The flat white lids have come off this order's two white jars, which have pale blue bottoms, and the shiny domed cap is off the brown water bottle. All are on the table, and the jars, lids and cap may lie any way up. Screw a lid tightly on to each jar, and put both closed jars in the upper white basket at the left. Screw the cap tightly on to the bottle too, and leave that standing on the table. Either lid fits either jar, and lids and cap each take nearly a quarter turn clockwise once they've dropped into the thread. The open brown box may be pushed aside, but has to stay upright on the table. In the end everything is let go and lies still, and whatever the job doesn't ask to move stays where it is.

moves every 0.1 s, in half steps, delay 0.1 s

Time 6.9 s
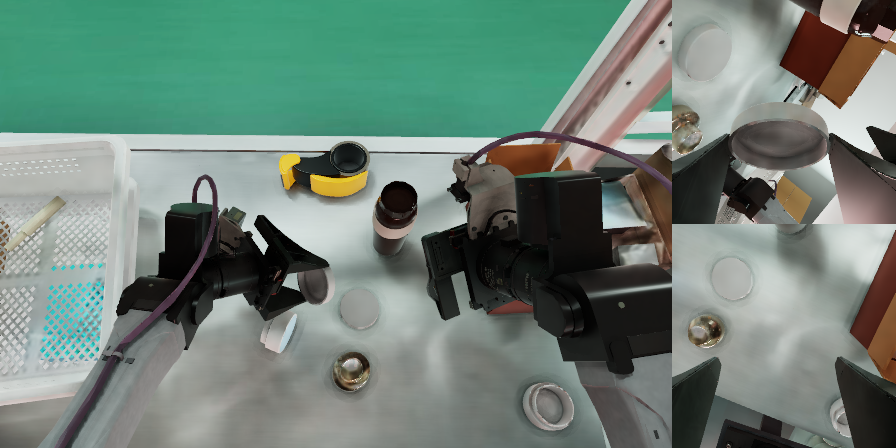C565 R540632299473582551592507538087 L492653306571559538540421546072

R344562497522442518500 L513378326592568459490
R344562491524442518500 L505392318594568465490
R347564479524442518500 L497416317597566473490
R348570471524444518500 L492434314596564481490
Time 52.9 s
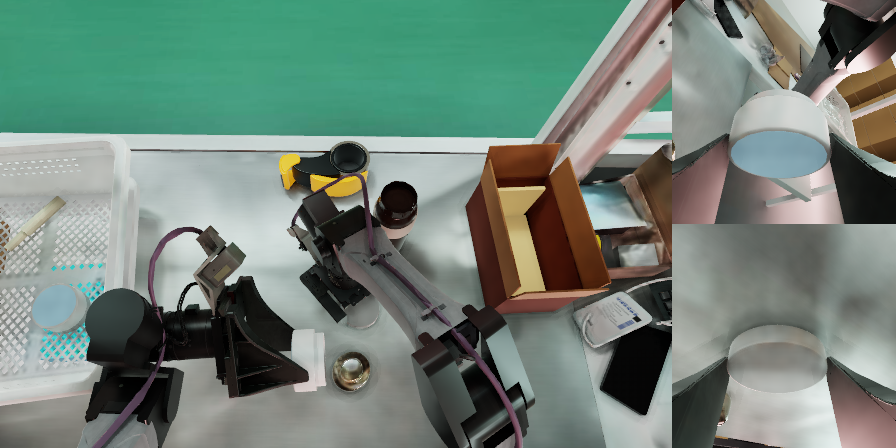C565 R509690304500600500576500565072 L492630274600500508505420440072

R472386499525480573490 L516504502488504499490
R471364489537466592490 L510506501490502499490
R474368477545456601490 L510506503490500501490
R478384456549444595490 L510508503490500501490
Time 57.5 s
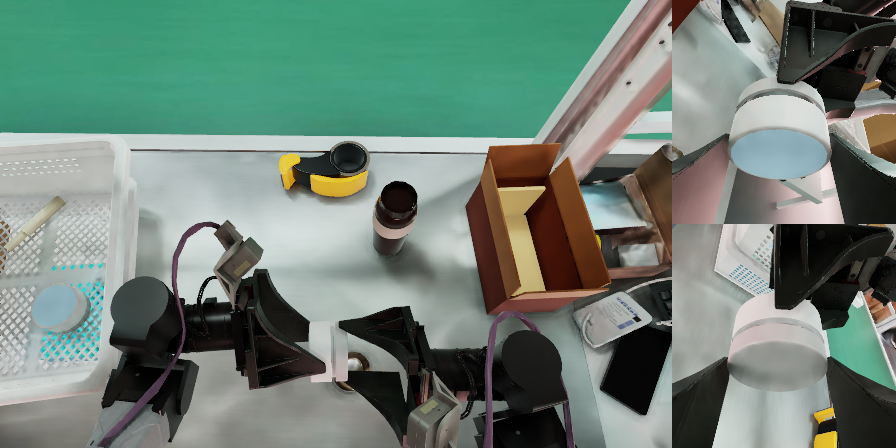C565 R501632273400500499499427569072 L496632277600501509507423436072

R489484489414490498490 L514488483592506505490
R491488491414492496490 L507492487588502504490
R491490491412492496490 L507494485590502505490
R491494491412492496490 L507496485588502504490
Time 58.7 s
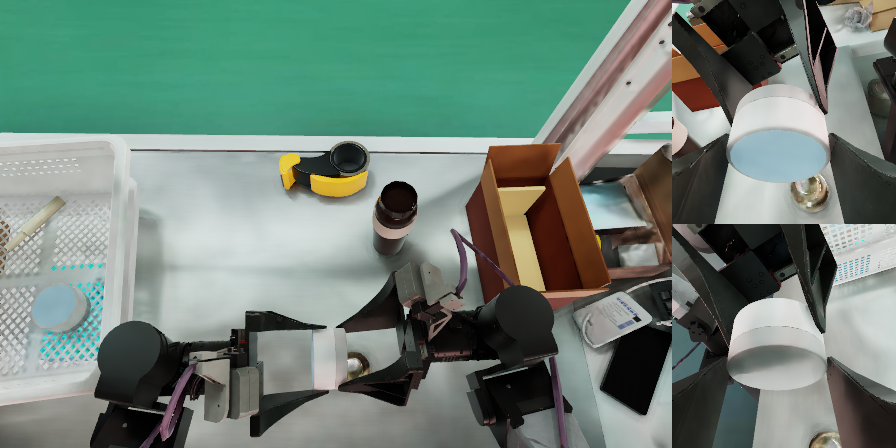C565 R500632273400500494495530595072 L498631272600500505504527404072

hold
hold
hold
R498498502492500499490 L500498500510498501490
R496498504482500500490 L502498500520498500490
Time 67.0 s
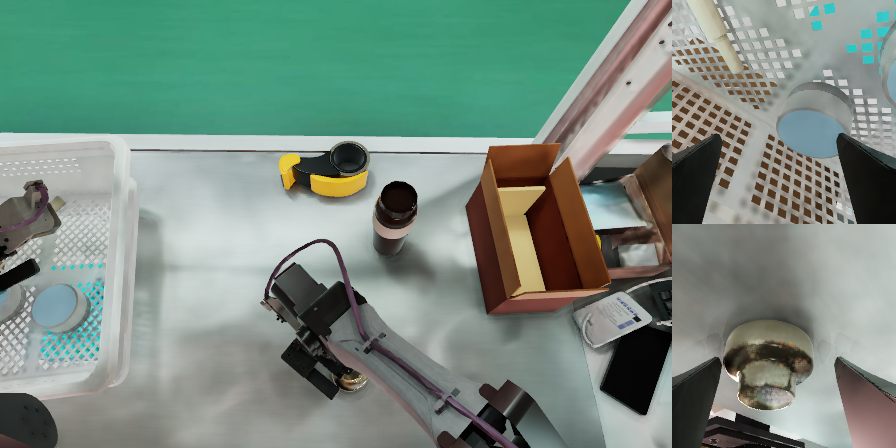C565 R506688278500600501561500579086 L370649312490593536556535425087

R495512489 L620382632575496469500
R493506491 L631388623572502461500
R495506491498498500500 L646392616569510454500
R495504493498496498500 L659394606563518450500
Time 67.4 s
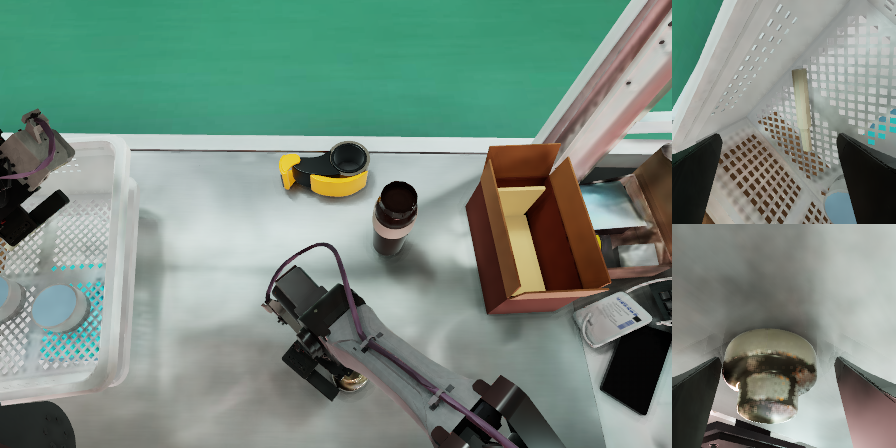C565 R506690277500600500561500579086 L384634336498571570562556445087

R497504494498496498460 L674402593555526445500
R496502496498498498460 L683410582550532442500
R496500498500498498460 L695428567542538440500
R498498500500498498460 L700440551534544439500
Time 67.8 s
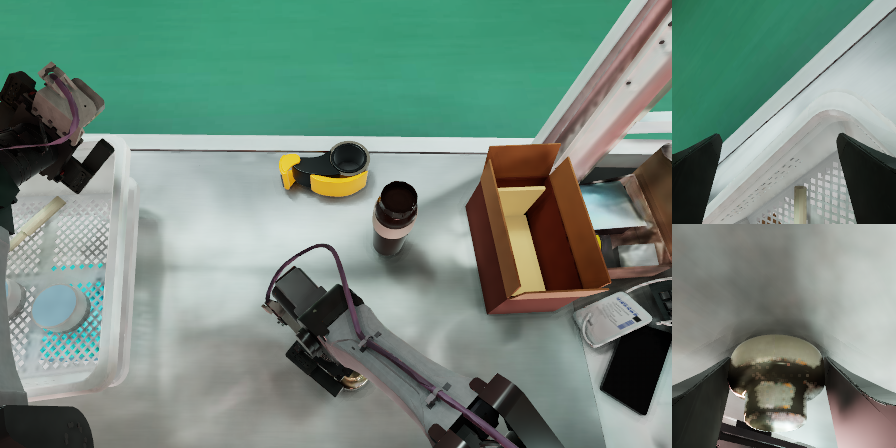C565 R506691277500600499561501579068 L407624356522543588569556455087

R500474504502496500460 L708460532524550440500
R501450510504494502460 L709474518517554443500
R511414537513476511490 L705502499507556446500
R520384568526458523490 L700526487499558450500
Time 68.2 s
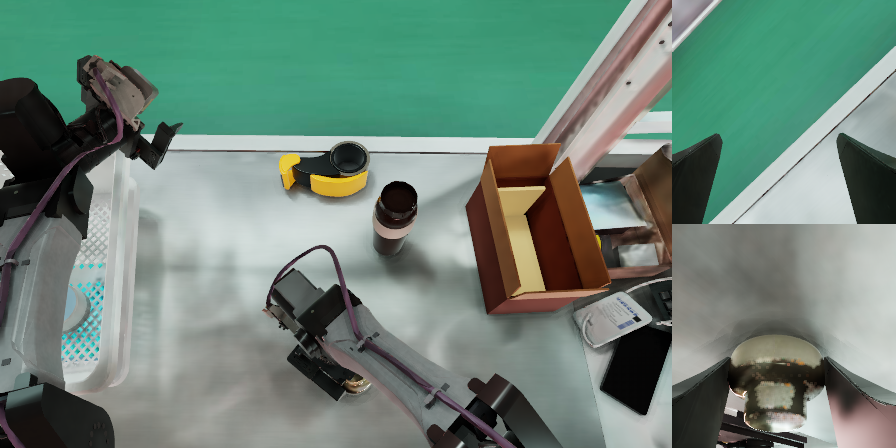C565 R507689275503600496560502580068 L437622365552517584571546447087

R537366594541430530490 L689560474488556457500
R554364608551410531490 L680586467480556460500
R565376601559394518490 L669606456475552467500
R567390593562386508490 L660612447473550471500
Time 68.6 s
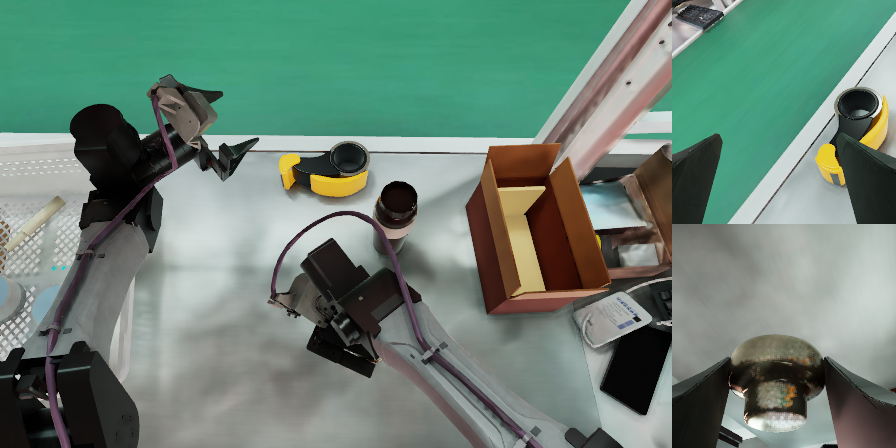C565 R514671288488598514534491593068 L466630362576502565561533428087

R573400579563386490490 L651614436472548475500
R573400577568388480490 L641616431474544479500
R569396577569398470490 L632624424471542483500
R565392575568408462490 L624626421469538485500
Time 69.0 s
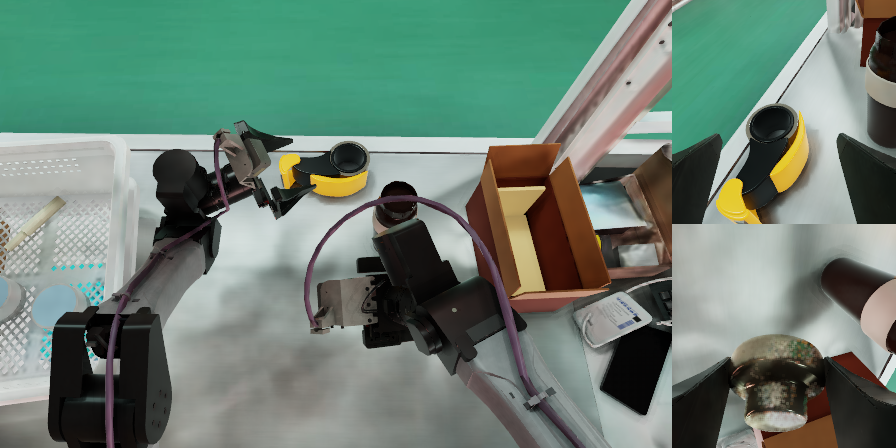C565 R525657300477591534492463593068 L486647354588497546546521414087

R535418572542430464490 L614628420471534487500
R511444569519450466490 L608630422471530489500
R488464565504470476490 L586610438475522492500
R487478557500484484490 L569588452478514494500
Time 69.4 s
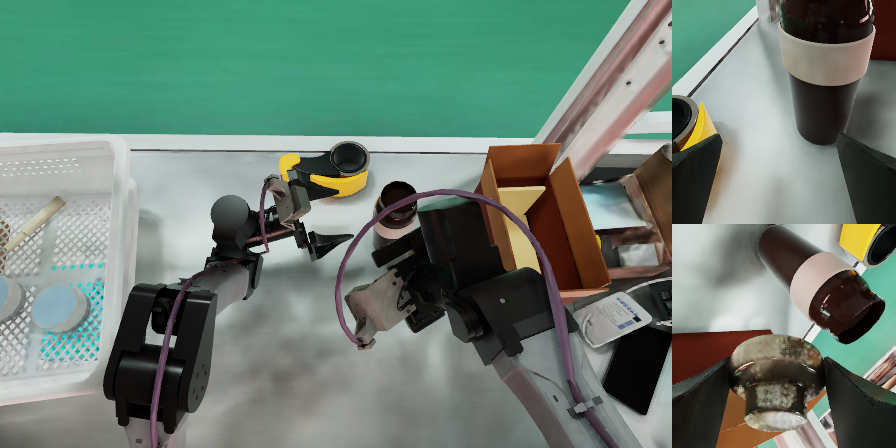C565 R531645313477586545451450572068 L506671340596495527528506404087

R495480536501494490490 L542542476488508497500
R500476522505496494490 L525512490494502497500
R505472513506498499490 L514494499
R505474511508498499490 L514490501
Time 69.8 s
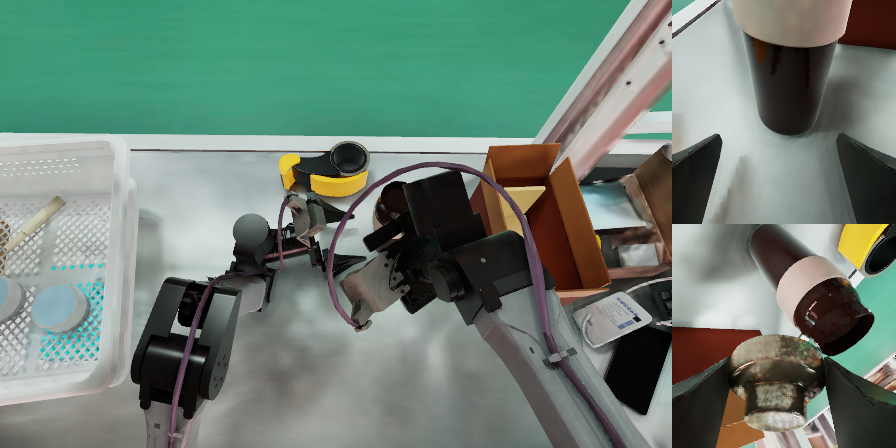C565 R530645318480589541446455571068 L511680336597496523523498403087

R503478508506500501490 L514492501
R503478508506500501490 L514492501
R503480506506500501490 L512492501
R504486504 L510494501
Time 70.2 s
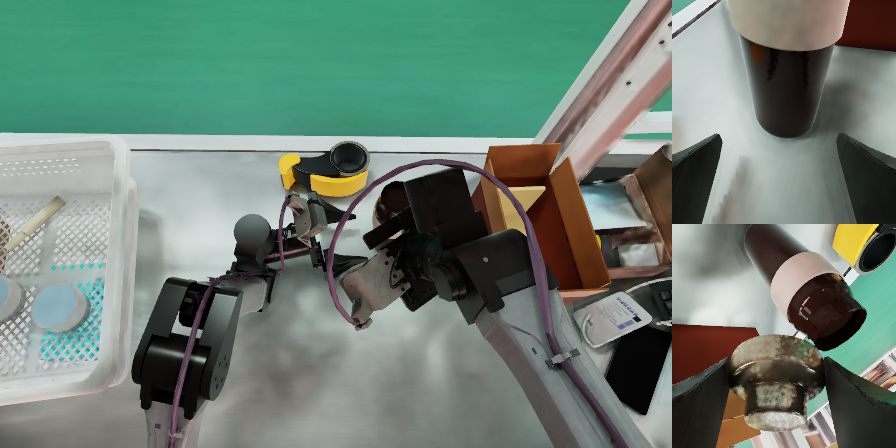C565 R530644318480588543446454570068 L512680335597496522522498403087

R502492500 L504494504
R502492500 L499496506
R502494500 L499496506
R500494500 L500496504
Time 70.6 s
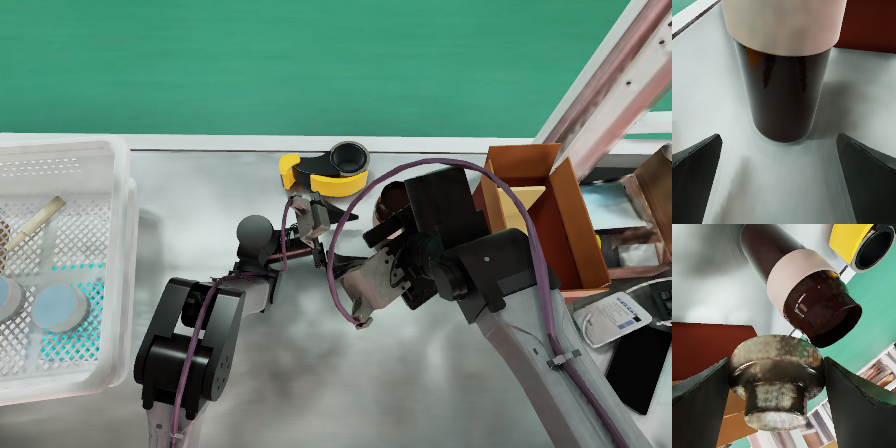C565 R530643319480588543445453570068 L513680335597496522522498403087

R500496498 L500496504
hold
hold
hold
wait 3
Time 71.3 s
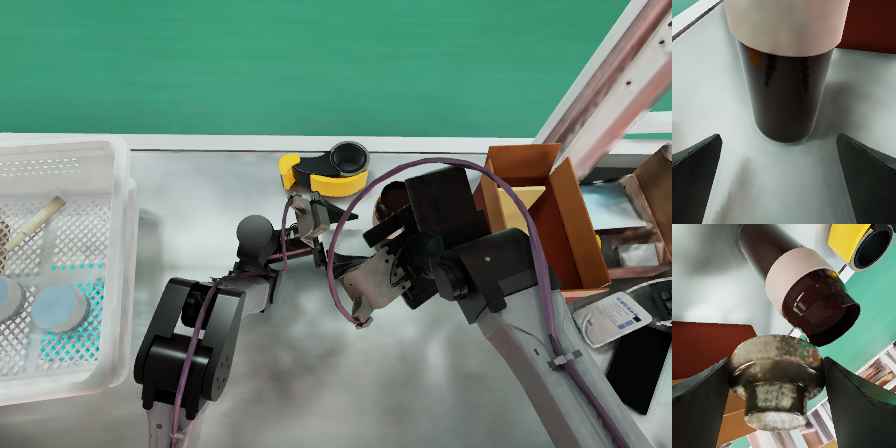C565 R530643319480588544445453569068 L513680335597495523523498403087

hold
hold
hold
hold
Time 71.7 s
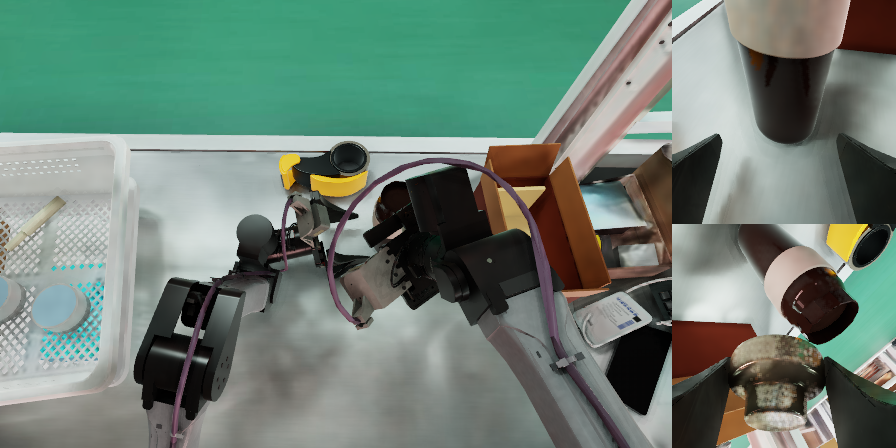C565 R530642319480587544445453569068 L513679335597495523523498403087

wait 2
L523490514504496496500
L545480530509492495500
L568490529505492494500
L576508521496496496500
L557522511492498497500
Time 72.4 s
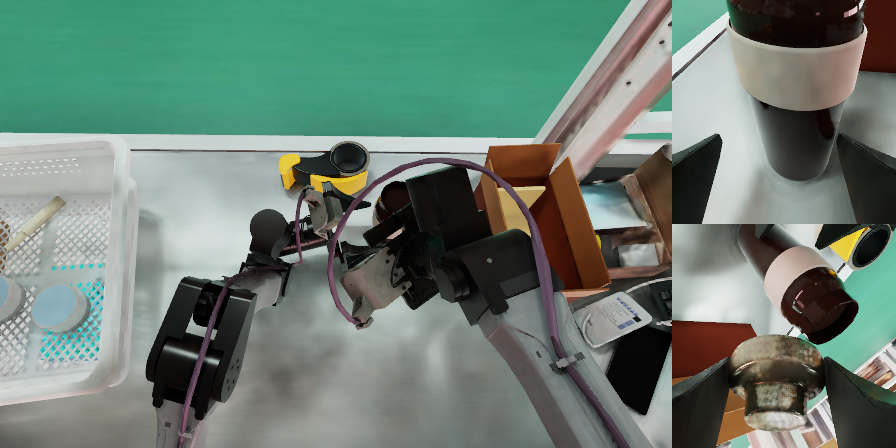C565 R530642319480587544445453569068 L519675339597491524524504403087

L537522510494498499500
L516516506
L506512503
L501522488496502502500
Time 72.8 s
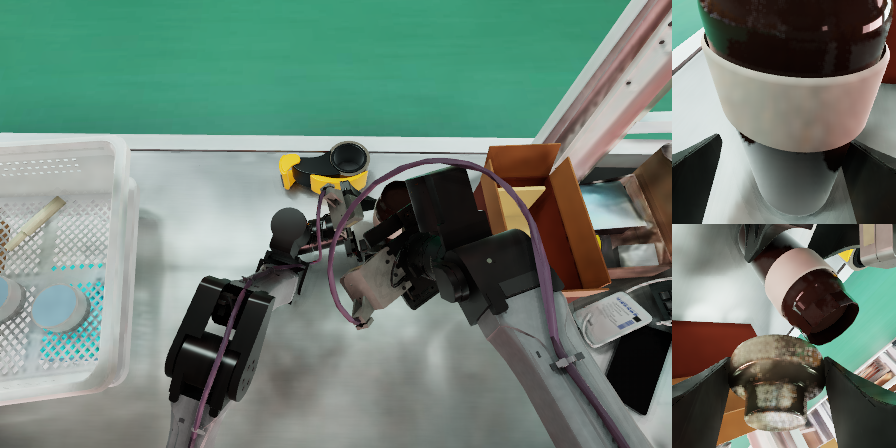C565 R530642319480588544445453569068 L527677340597491524524502403087

L500532476492506503500
L500534476492506503460
L500534478492506503460
L498532484494502503460
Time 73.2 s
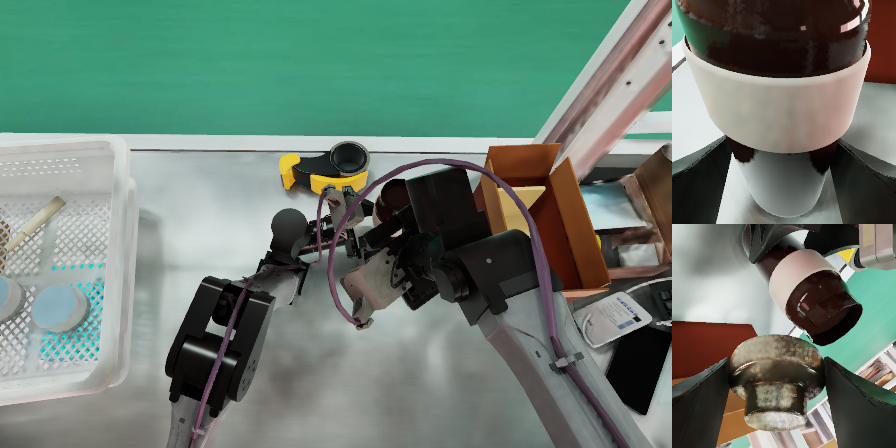C565 R530642319480588544445453569068 L528677339597491522522501403068

L497532486494502503460
L498530484499502506460
L498530482505502507460
L498528480509502509490
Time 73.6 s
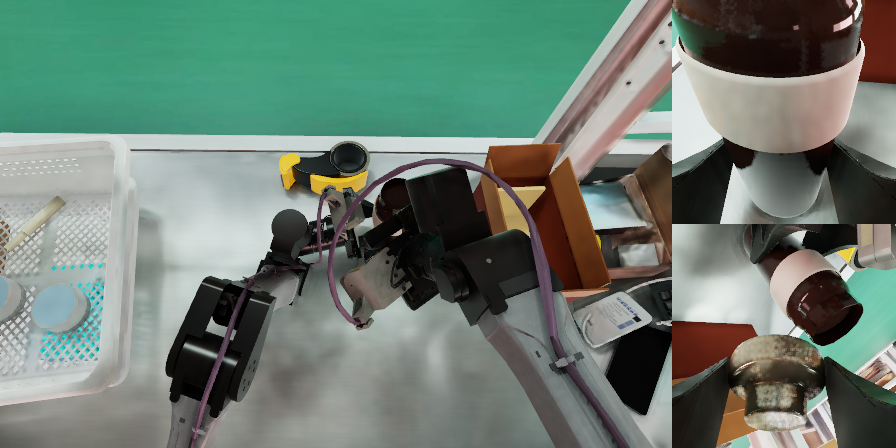C565 R530642319480588544445453569068 L528677339597491522522502403065

L500528480513500509490
L500526478515500511490
L500526478517502512490
L500526478519502512490
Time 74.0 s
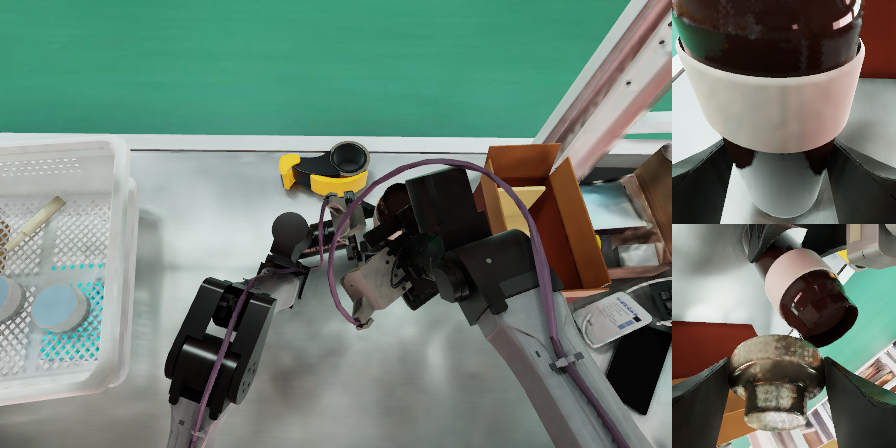C565 R530642319480588544445453569068 L528676338597491522523508403065

L500526478519502512490
L500526478519502512490
L500526480519502512490
L500526480519500512490
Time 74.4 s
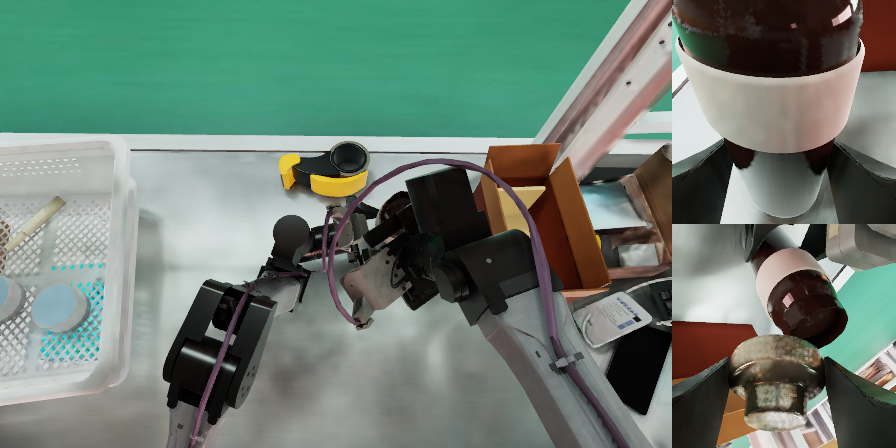C565 R530642319480588544445453569068 L528676336597491521522519404065

L500526480519500512490
L498528482513500511490
L497528486507500509490
L497528488501500506490
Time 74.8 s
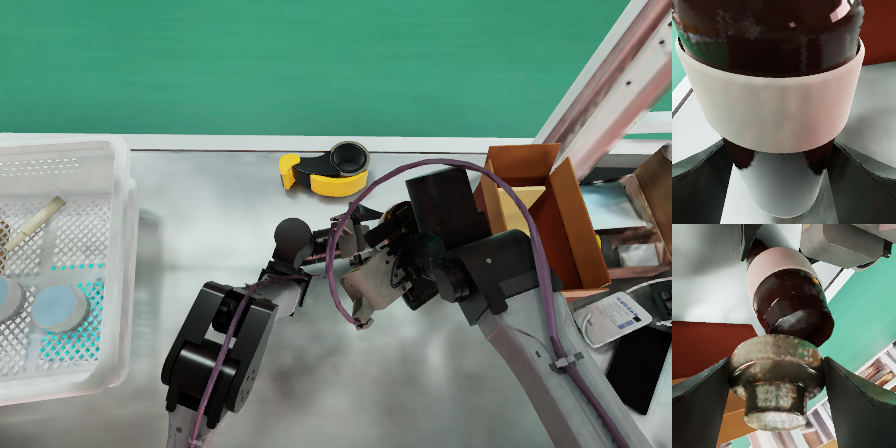C565 R530642319480588544445453569068 L529676335598492520521529407065

L495528489499500506490
L495528489497500506490
L495528489497500506490
L495530489497500506490
L495528489497500506490
R495506512498498502490 L495528489495500506490
R490512521494496503490 L495528489495500506490
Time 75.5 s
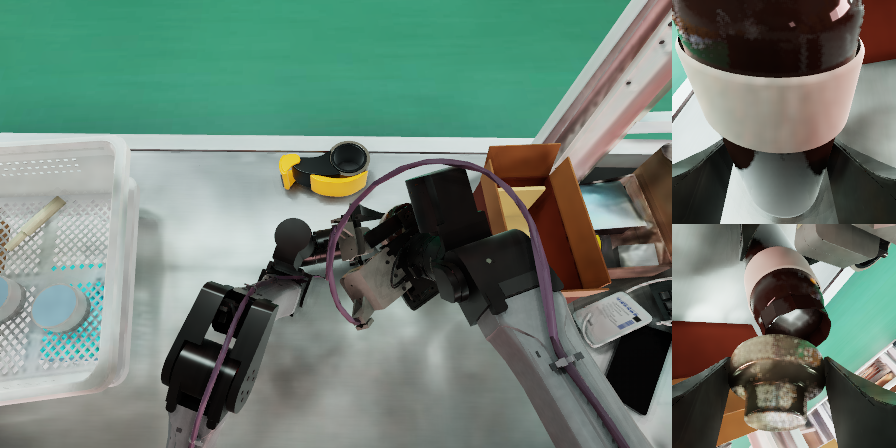C565 R530642319480588544445453569068 L529676335598492519520531407065

R490530519492496501490 L495528489495500506490
R492544517492496501490 L495528489495500506490
R493542515 L495528489495500506490
R493546513 L495528489497500506490
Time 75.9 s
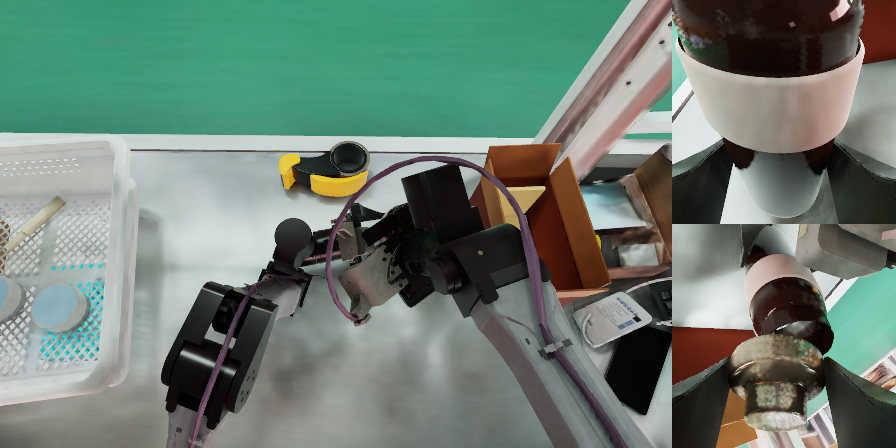C565 R530646320480588542445454570068 L529676335598492519520531407065

R484526521496496500490 L495528489497500506490
R475504528498496498490 L495528489495500506490
R471498533494496495490 L495528491495500506490
R473498534491498491490 L495528489495500506490
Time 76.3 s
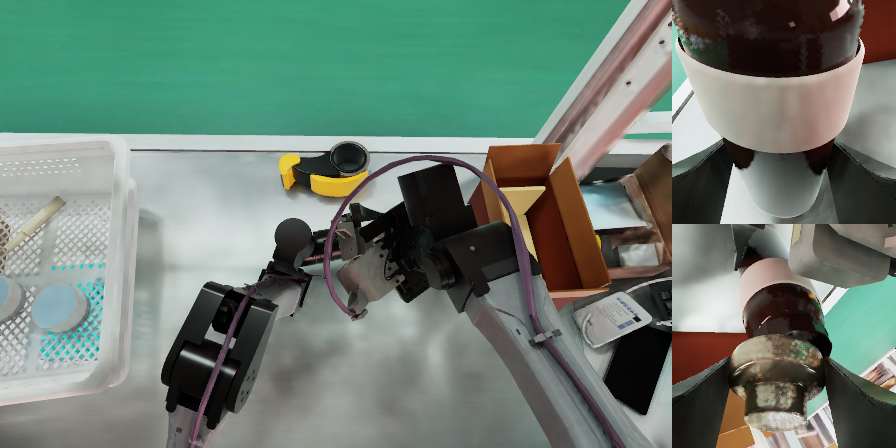C565 R529647323480589542445455570068 L529676335598492519520531407065

R477506528485498487490 L495528489497500506490
R484512523482500482490 L495526491495500506490
R488526517481502484490 L495526491495500506490
R491538513483502488490 L495526491493500505490
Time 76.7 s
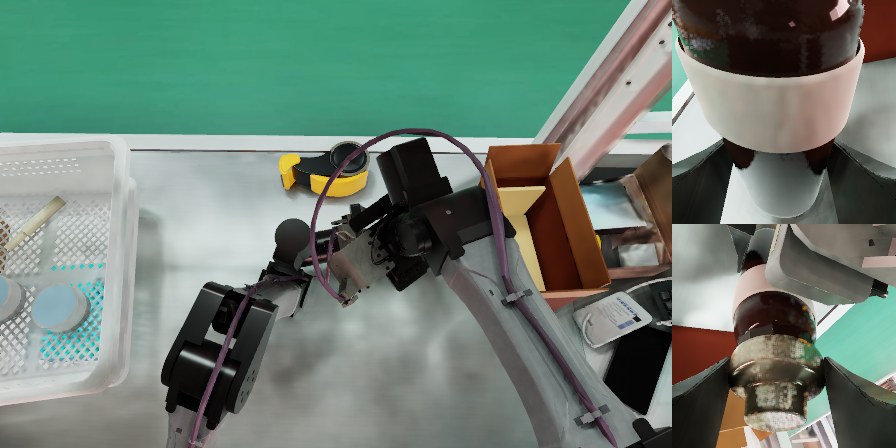C565 R527649325488594532442467574068 L529676334598492519520532408065

R491540515491500493490 L495526491494498503490
R488542517494500497490 L495526491494498503490
R489542515494500499490 L495528491494500503490
R489542513492500499490 L495528491493500505490
